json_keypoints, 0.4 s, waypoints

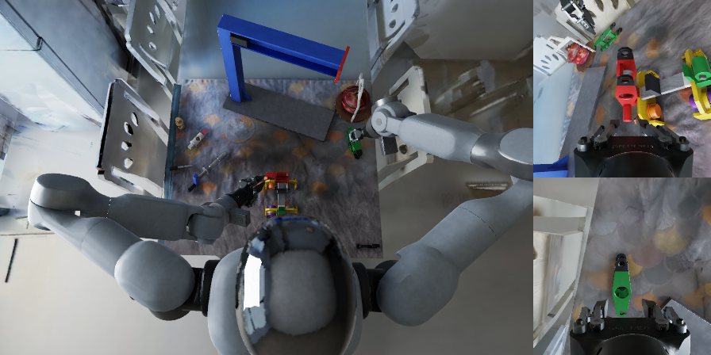R 517 -274 82, 26 8 -96, -25 97 1, 51. L 348 55 100, 62 -50 -61, -71 -1 -70, 24. Camera -8 28 1217, 31 1 -95, 2 -100 -1
{"right": {"points": [486.0, -282.7, 197.9, 525.8, -307.9, 82.0, 507.8, -239.4, 82.6]}, "left": {"points": [274.1, 114.7, 173.6, 332.2, 54.8, 84.6, 363.8, 55.4, 115.9]}}

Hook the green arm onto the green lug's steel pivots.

{"right": {"points": [498.7, -283.5, 154.4, 537.9, -308.5, 38.3, 520.2, -240.6, 38.9]}, "left": {"points": [274.3, 114.7, 173.8, 332.4, 54.8, 84.7, 364.2, 55.4, 116.3]}}
